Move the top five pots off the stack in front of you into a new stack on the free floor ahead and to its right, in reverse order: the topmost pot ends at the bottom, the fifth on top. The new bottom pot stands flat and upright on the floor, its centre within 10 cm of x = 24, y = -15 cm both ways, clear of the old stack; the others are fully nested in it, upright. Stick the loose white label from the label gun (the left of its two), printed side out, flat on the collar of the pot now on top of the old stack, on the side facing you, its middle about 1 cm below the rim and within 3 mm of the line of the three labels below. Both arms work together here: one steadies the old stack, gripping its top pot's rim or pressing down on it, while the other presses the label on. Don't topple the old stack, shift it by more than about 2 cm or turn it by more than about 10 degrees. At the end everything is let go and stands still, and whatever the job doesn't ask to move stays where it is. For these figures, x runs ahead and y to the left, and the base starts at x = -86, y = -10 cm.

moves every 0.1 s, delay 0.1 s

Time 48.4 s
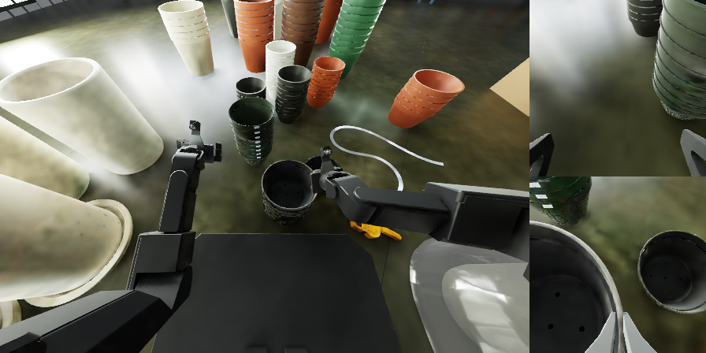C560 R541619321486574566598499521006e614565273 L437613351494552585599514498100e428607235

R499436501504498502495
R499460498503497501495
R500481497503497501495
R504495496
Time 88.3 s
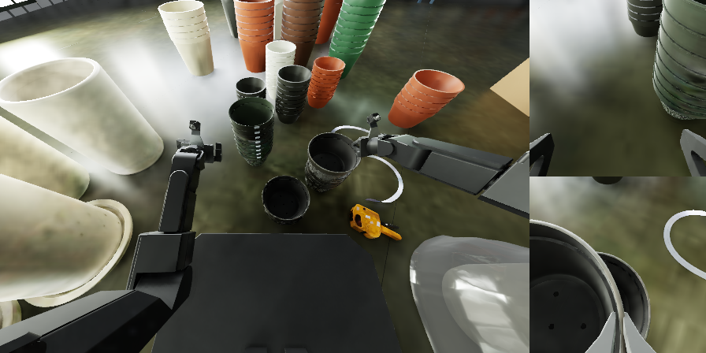C560 R587620356482572567596500526006e628546266 L437613351494552585599514498100e428607235

R535515529501504499495
R521509523501504500495
R505518515
R496528510
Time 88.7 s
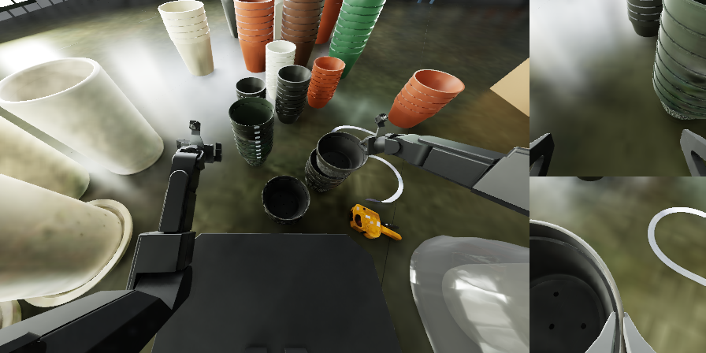C560 R599625362485571569597498523006e626548268 L437613351494552585599514498100e428607235

R497540508
R498533503
R502532502
R501531504
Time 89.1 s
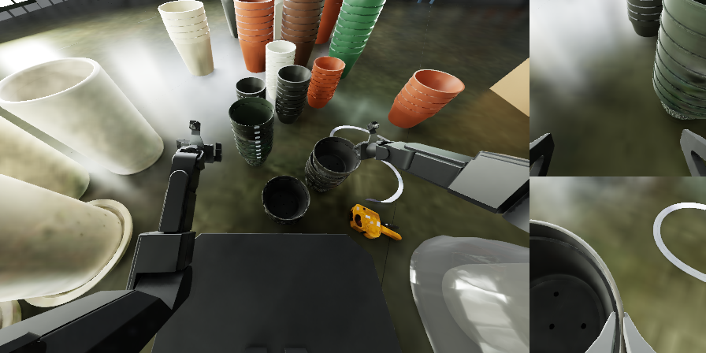C560 R599635363483571569597500524005e621553272 L437613351494552585599514498100e428607235

R498529504
R496524501
R499513501499501500537
R500505503500501499537
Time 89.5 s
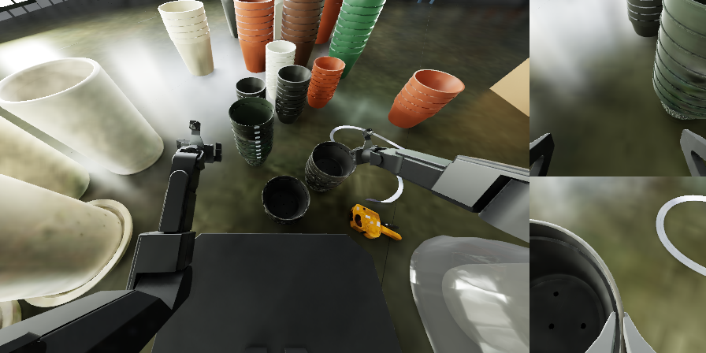C560 R599644364483570569597500523014e618558274 L437613351494552585599514498100e428607235

R497503503500500500528
R495503503499500501508
R496503503
R496504503
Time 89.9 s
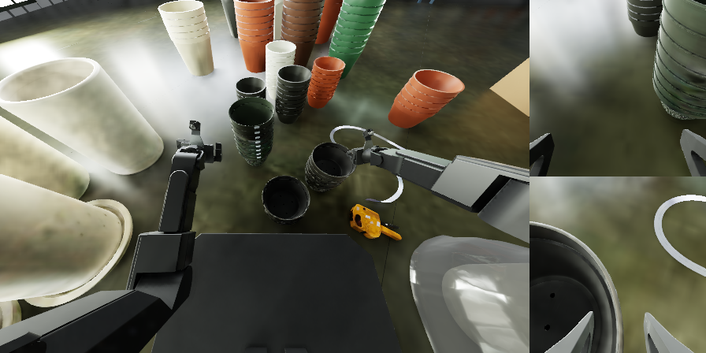C560 R600644364484570569597499523041e617558274 L437613351494552585599514498100e428607235

R495503502
R497480499
R501456496
R506456485497502502500
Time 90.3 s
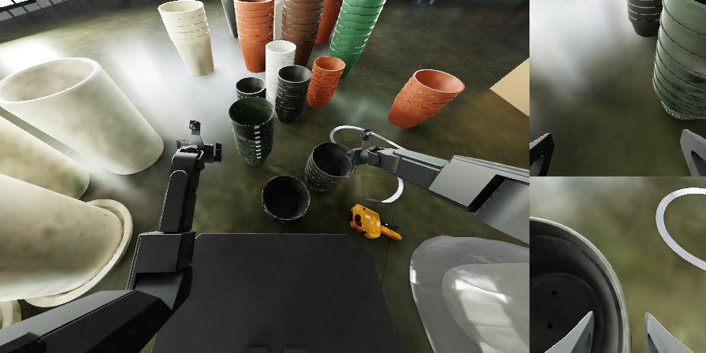C560 R597643363485573567597500523041e618557274 L437613351494552585599514499100e428607235

R521470475494507501500
R516487473493506500500
R509495469492505502500
R509497467491506502500
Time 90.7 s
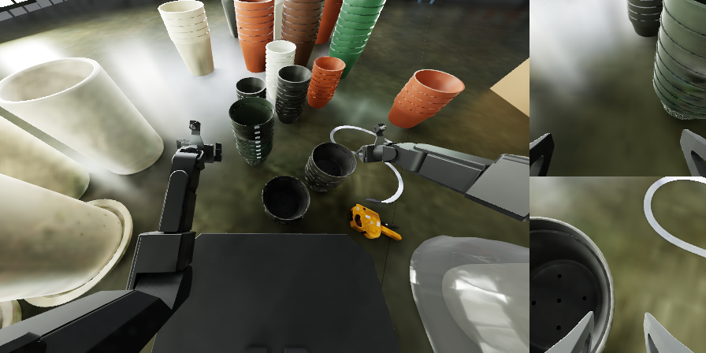C560 R603634354490579561599502514041e627549267 L437613351494552585599514498100e428607235

R516495466491506501500
R520496465491507501500
R519498465490508500500
R514500468491507501500
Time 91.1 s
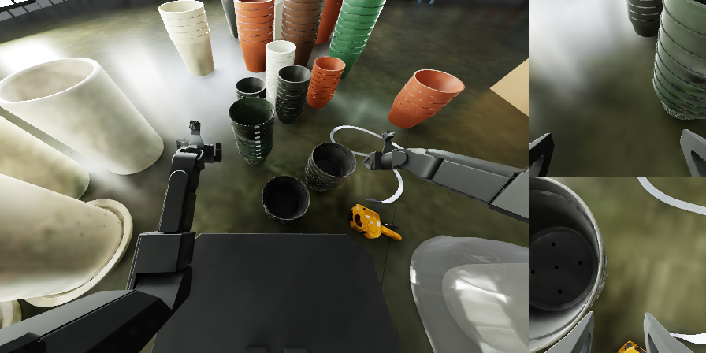C560 R608635341495587549600504503041e631546261 L437613351494552585599514498100e428607235

R511504470492506501500
R514509468491506501500
R514510468491506501500
R515514469491507499500
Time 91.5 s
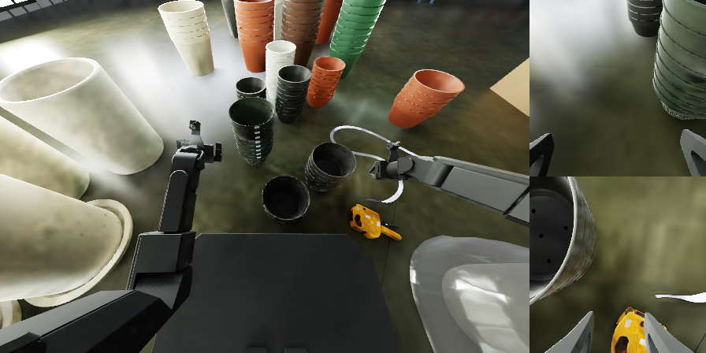C560 R611639329497593537600506493041e633545257 L437613351494552585599514498100e428607235

R512518470492506500500
R509523469492505501500
R510516478494504500500
R511517481494505499500
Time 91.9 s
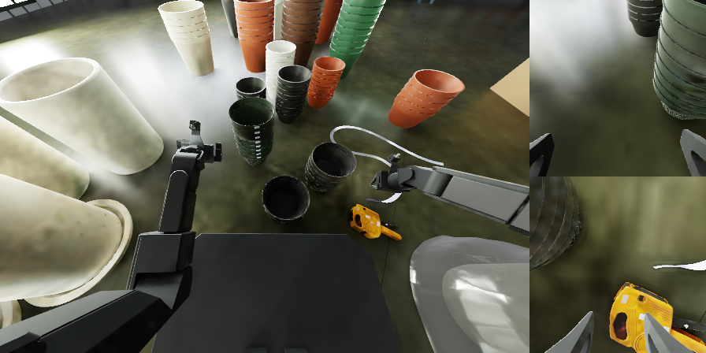C560 R613646319498596528599506485041e634546255 L437613351494552585599514498100e428607235

R511522479493506499500
R510530472491506499500
R503523480493504500500
R500522483494503501500
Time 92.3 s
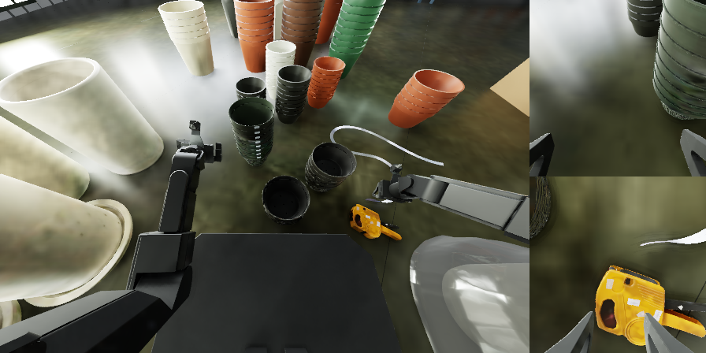C560 R618654311501598519597503478041e633549254 L437613351494552585599514498100e428607235

R504524481494505501500
R507529475492506500500
R504522480494504500500
R502517486495503500500
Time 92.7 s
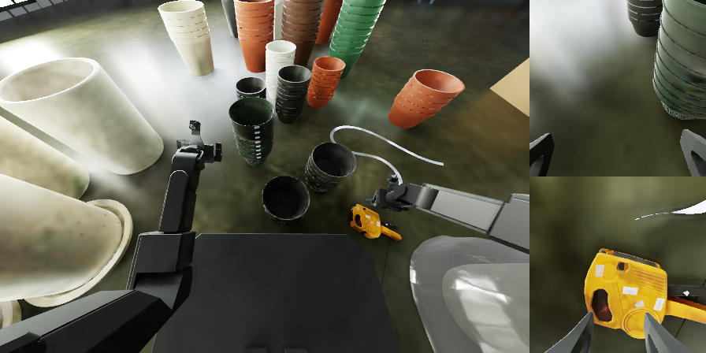C560 R619662304501599511596502471041e631553255 L437613351494552585599514498100e428607235

R503515488496503500500
R503516486496503500500
R502514486496503501500
R502511490496502501500
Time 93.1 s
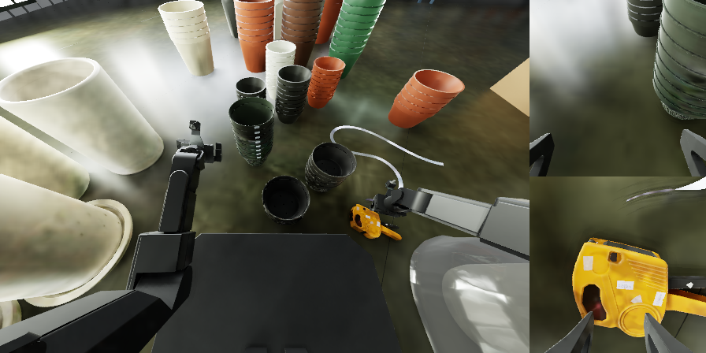C560 R620668300501600506595501468041e630556255 L437613351494552585599514498100e428607235

R502509492497502500500
R501508493
R500508492498501500500
R501508492497502500500
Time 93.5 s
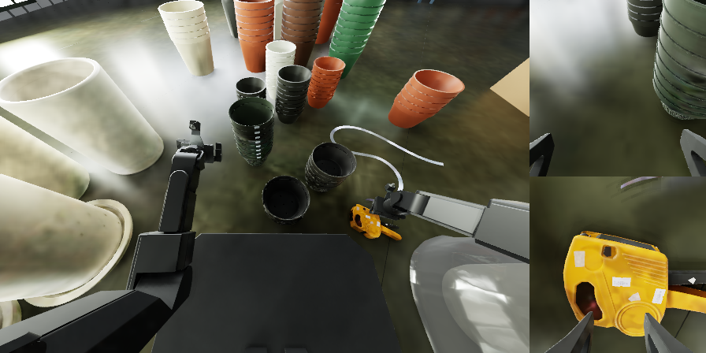C560 R620670297501600503594500466041e629558255 L437613351494552585599514498100e428607235

R500508493497502500500
R499506494
R499504495
R500503496
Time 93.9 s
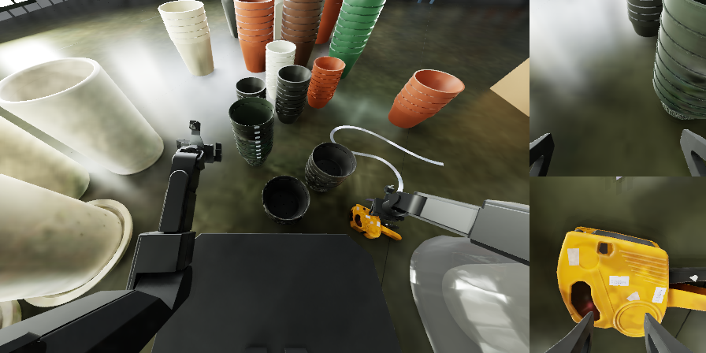C560 R620672296501600501594499465041e628559256 L437613351494552585599514498100e428607235

R500502497
R500502497
R499502497
R499502497
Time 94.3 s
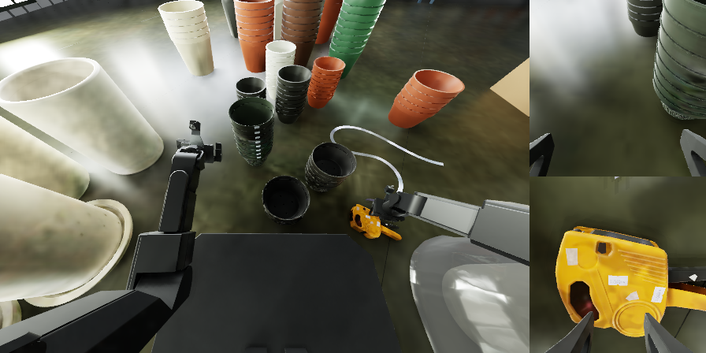C560 R621672296501600501593499465041e628559256 L437613351494552585599514498100e428607235

R499502498
hold
hold
hold
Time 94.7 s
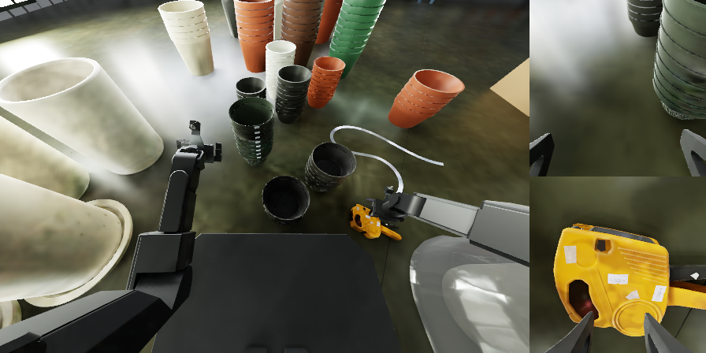C560 R620673295501600500593499464041e627560256 L437613351494552585599514498100e428607235

hold
R501507502
R501514504
R501516505500501500500
R502513504
R506509502
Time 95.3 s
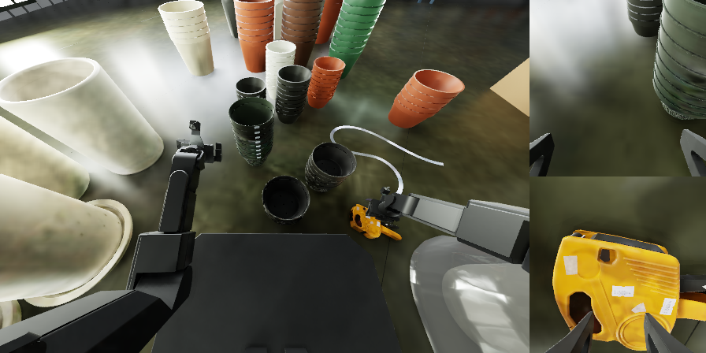C560 R620678297500600500593500464041e625563258 L437613351494552585599514498100e428607235

R507507501
R504507501
R501508501
R500508500
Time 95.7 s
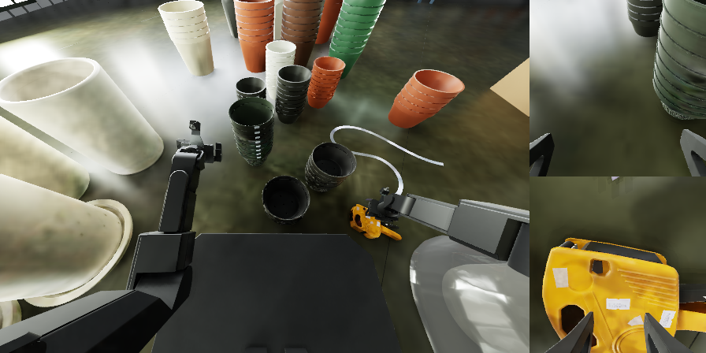C560 R621681298500600500593500463041e622566259 L437613351494552585599514498100e428607235

R501507499
R502504499
R502502499
hold
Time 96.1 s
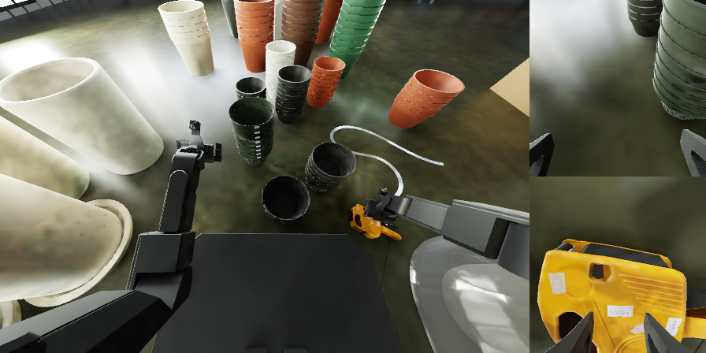C560 R621683298500600500593500463041e621568260 L437613351494552585599514498100e428607235

hold
hold
R500501500501499500500
R500502500501498500500
R501502500
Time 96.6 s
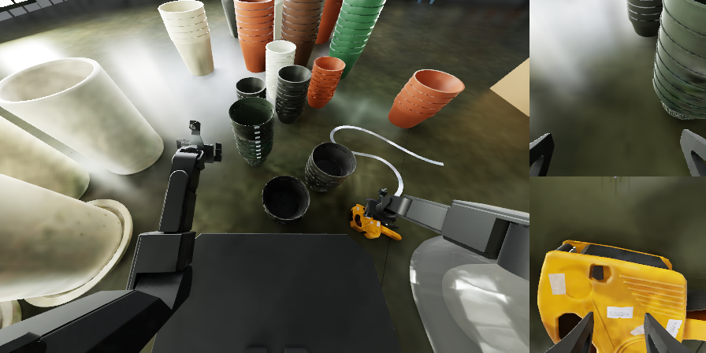C560 R621683298500600501593500464041e621568260 L437613351494552585599514498100e428607235

R501502500
R500502501
R500503501
R500503501
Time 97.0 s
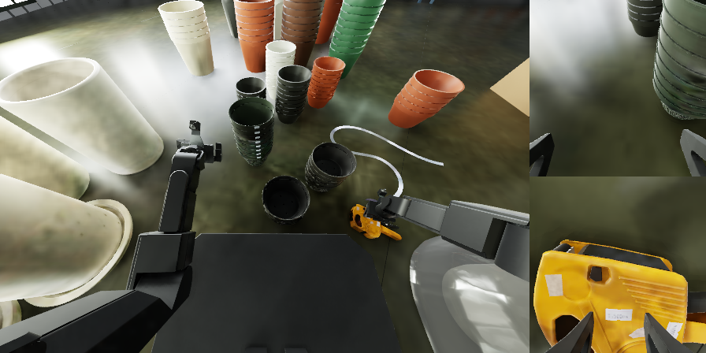C560 R621684298500600500593500464041e620568260 L437613351494552585599514498100e428607235

R501503500
R501502500
R500500500
hold
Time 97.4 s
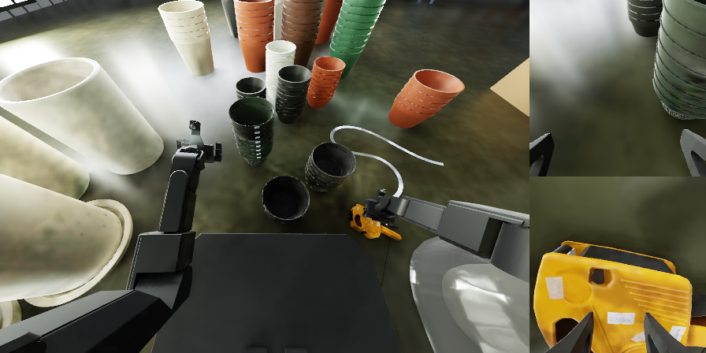C560 R621685298500600501593500464041e620569260 L437613351494552585599514498100e428607235

R499499500
R498498500
R498497500
R499497500
R499498500500499501478
R499499500500499501478
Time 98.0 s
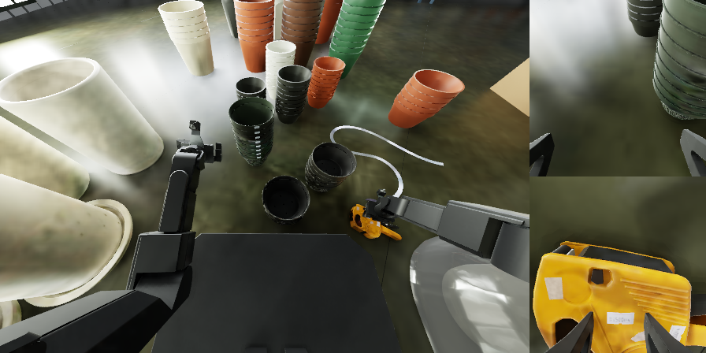C560 R621685298501600500593500464036e620569260 L437613351494552585599514498100e428607235

R501498500500500500484
R500498500500500500495
R500498501501500501495
R500498501501499501495
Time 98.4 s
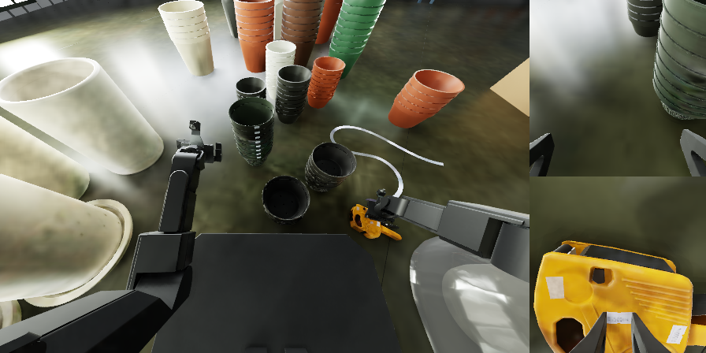C560 R620685298500600500593500464020e620569260 L437613351494552585599514498100e428607235

R501499500500500500505
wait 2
R501494500
R499490500
R501477501508496500500
R508466502515493499500
R509456496515491499500
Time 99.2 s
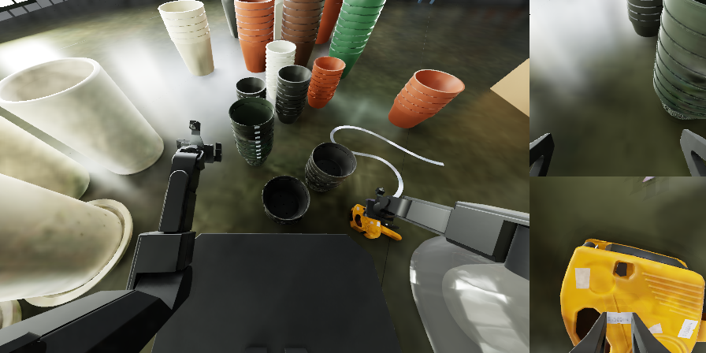C560 R618680299499600509595503469020e624565257 L437613351494552585599514499100e428607235

R504452498516491500500
R495451503517490502500
R495453502516490501500
R498460500516491501500
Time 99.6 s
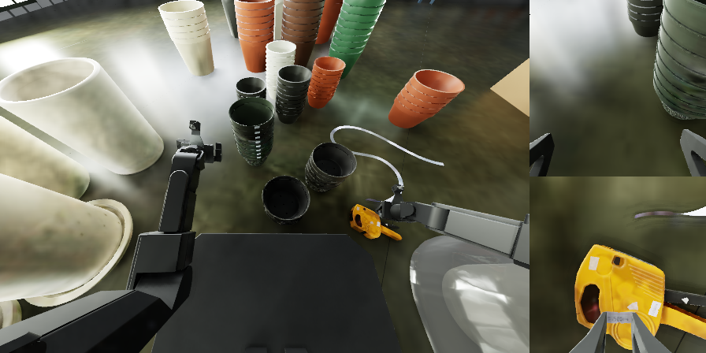C560 R620662298499595532598507483020e635551247 L437613351494552585599514498100e428607235

R500466500516491501500
R503482499508495499500
R503493499
R500497503
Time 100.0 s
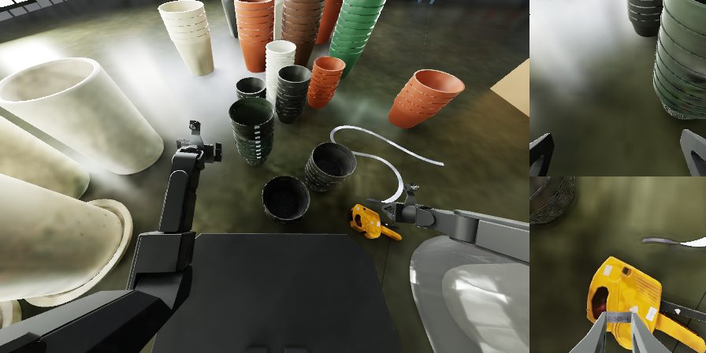C560 R620653298494588546599510495020e639543242 L437613351494552585599514498100e428607235

R502497503
R503497503
R503497503
R503497503
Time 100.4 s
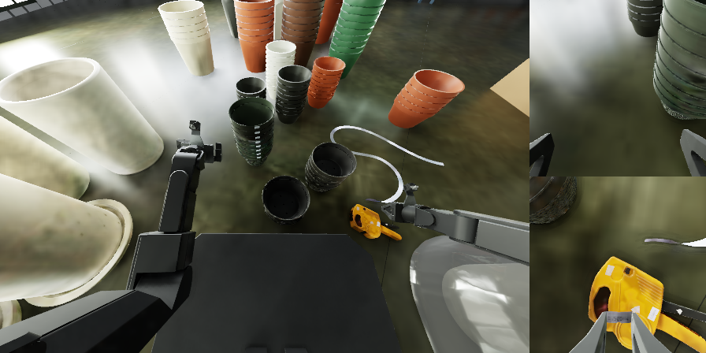C560 R619652298493588547599510495020e639543242 L437613351494552585599514498100e428607235

R502498502
R502498501
R502499501
R502499501
R502499500
R502499500
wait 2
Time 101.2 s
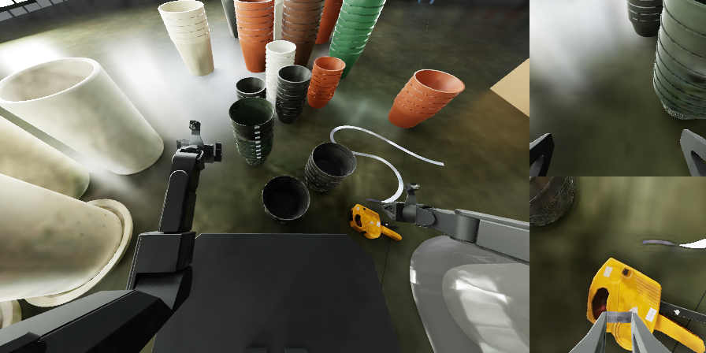C560 R620652298494588547599509495020e639542241 L437613351494552585599514498100e428607235

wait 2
B498504496
B494507492
B490511489
B487513487
B485514486
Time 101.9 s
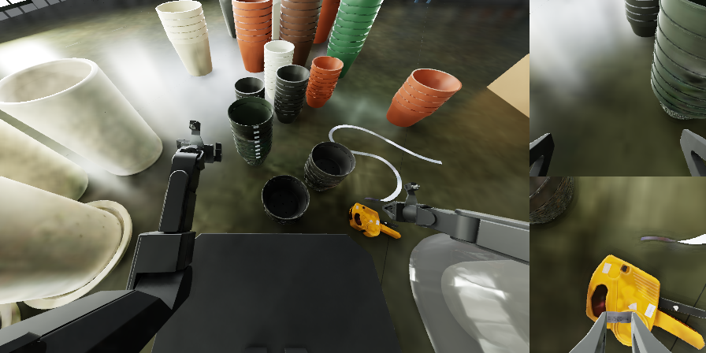C560 R623649297494588547599509494020e641540241 L440610351495552585599514498100e430604236

B485515486
B485515486
B485515486
B485514486
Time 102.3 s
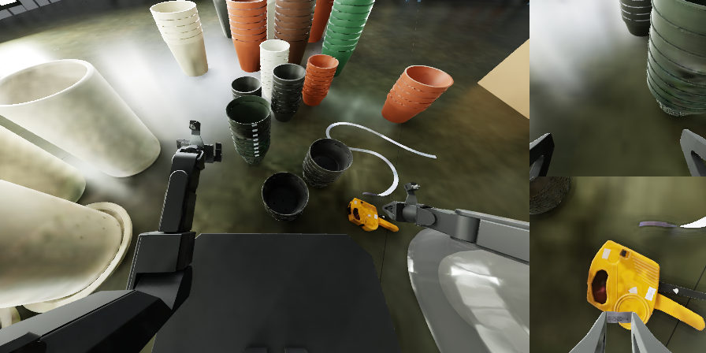C560 R624651300495588547599509494020e643541243 L442612353495552585599514498100e432606238

B485514486
B484514486
B484514486
B484514486
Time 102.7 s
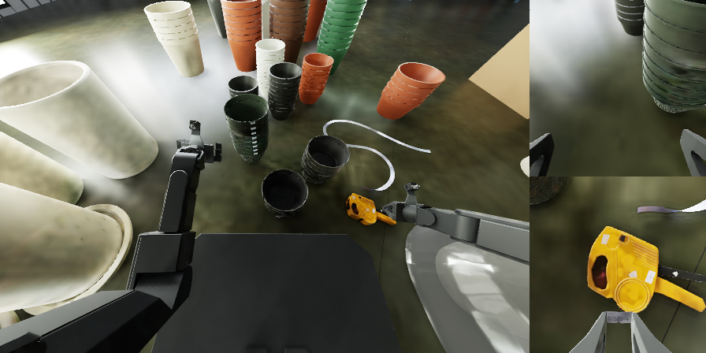C560 R624649301494588547599509494020e642539244 L441610355495552585599514498100e431604239

B485514486
B485514486
B485515486
B485515486
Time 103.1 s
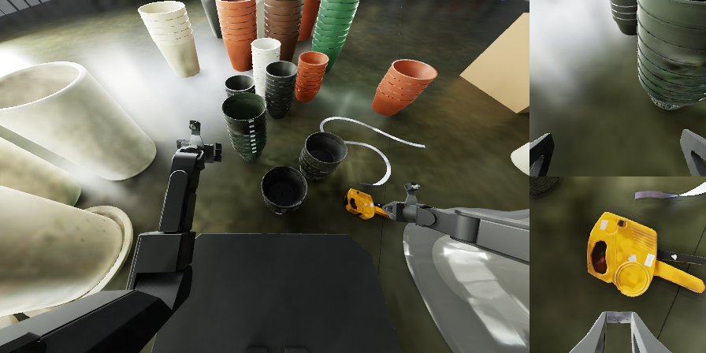C560 R621652299494588547599509494020e640542243 L438613353494552585599514498100e429607237

B484515486
B484514486
B484514486
B485514486
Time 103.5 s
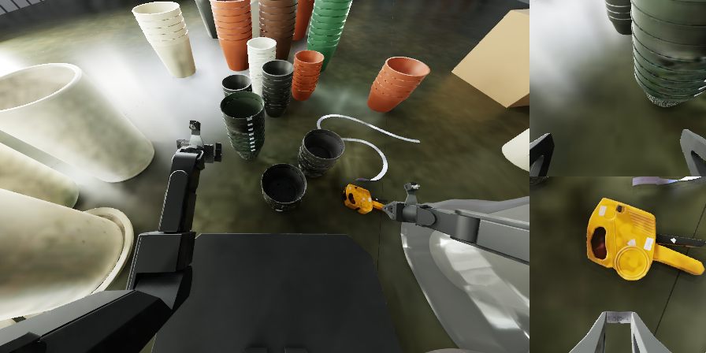C560 R622652290495588547599509493020e640543233 L440613346496552585599514497100e429607231

B485514486
B485514486
B485514486
B484514485
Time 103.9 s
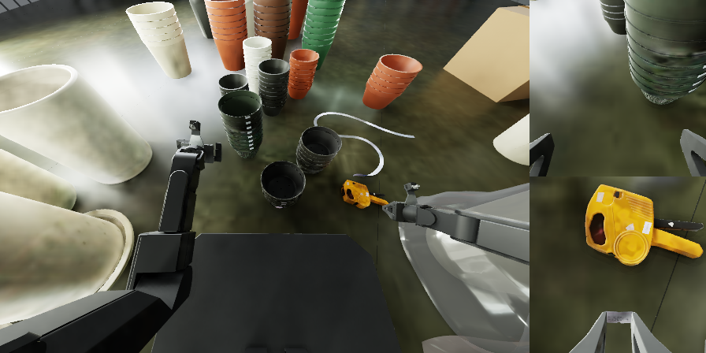C560 R624651297495588547599509494020e643541240 L442612351495552585599514498100e432606236

B484514486
B484514486
B484514486
B485515486
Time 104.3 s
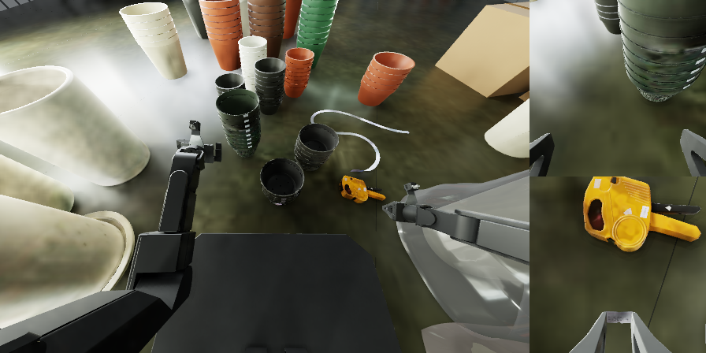C560 R622649299494588547599509494020e641539242 L439610352494552585599514498100e430604236

B485515486
B485514486
B484514486
B484514486
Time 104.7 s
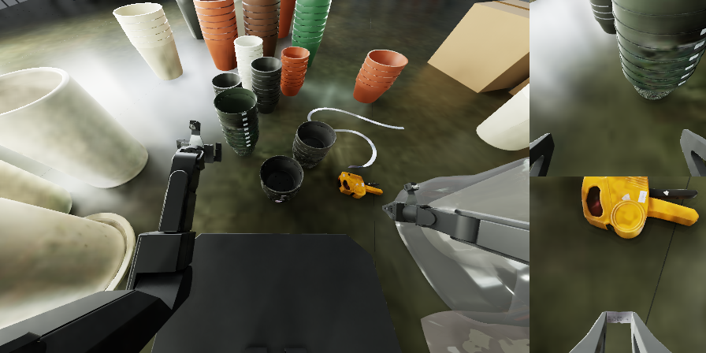C560 R622651296494588547599509494020e640541239 L439612349494552585599514498100e429606234

B484514486
B484514486
B484514486
B485514486
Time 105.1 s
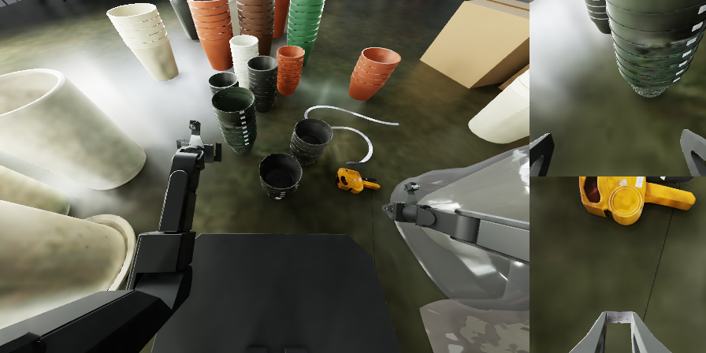C560 R618649296494588547599509494020e637539239 L436610350494552585599514498100e426604234

B485514486
B485514486
B484514486
B484514486
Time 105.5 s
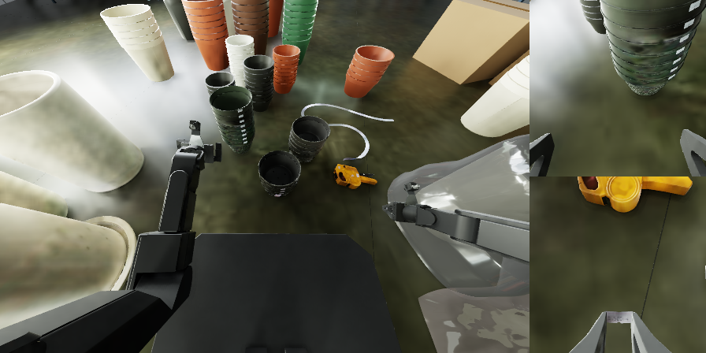C560 R624650296495588547599509493020e642540239 L442611351495552585599514497100e431605236

B484514486
B484514486
B484514486
B484514485
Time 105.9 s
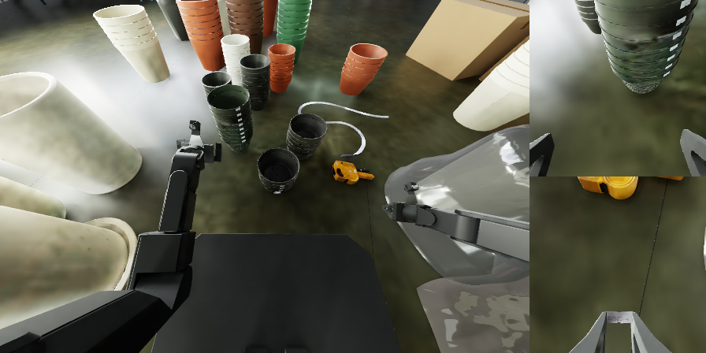C559 R623651300495588547599509494020e642541243 L441612354495552585599514498100e431606238

B485514486
B485514486
B485514486
B484514486
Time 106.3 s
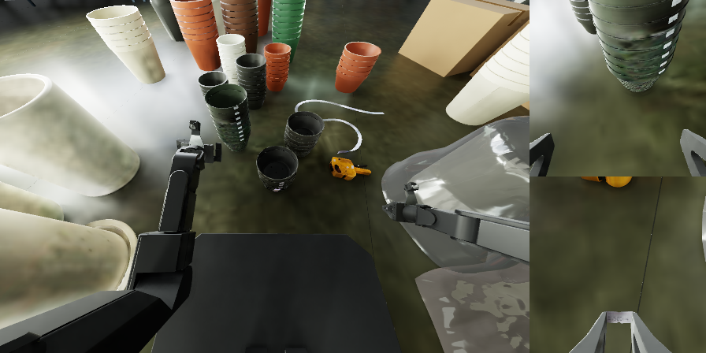C559 R625648297495588547599509494020e643538240 L442609351495552585599514498100e432603236

B484514486
B484514485
B484514486
B484514486
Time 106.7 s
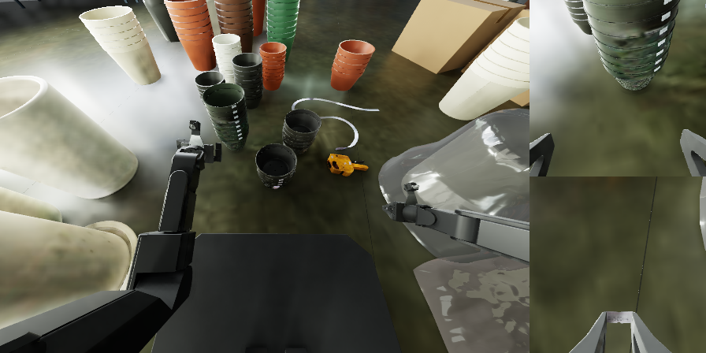C559 R625651301494588547599509496020e644541245 L442612352493552585599514499100e433606237

B484514486
B484514486
B484514486
B484514486
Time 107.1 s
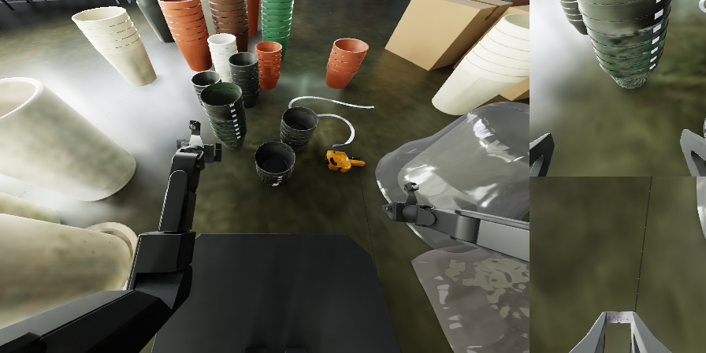C560 R623649298494588547599509495020e642539241 L440610350494552585599514498100e431604235

B484514486
B485514486
B485514486
B485514486
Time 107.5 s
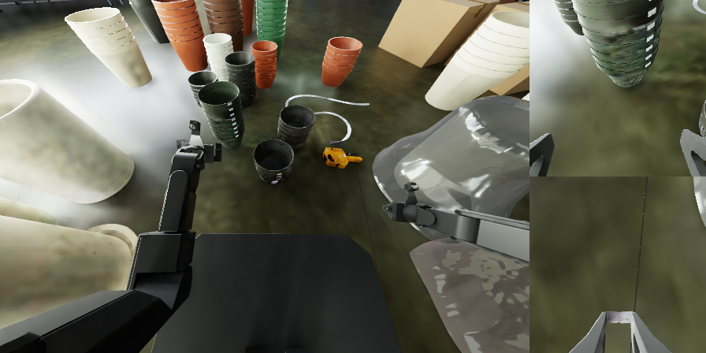C560 R619649292495588547599509494020e638540235 L437610347495552585599514497100e427604231

B484514486
B484513486
B484513485
B484513485
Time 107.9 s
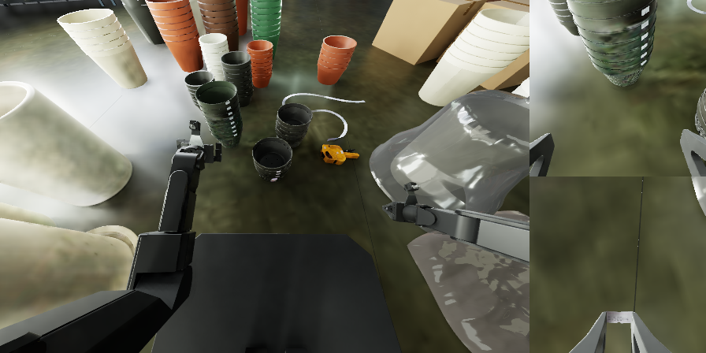C559 R624646297494588547599509495020e643536240 L441607349494552585599514499100e432601234

B484514486
B484514486
B484514486
B484514486
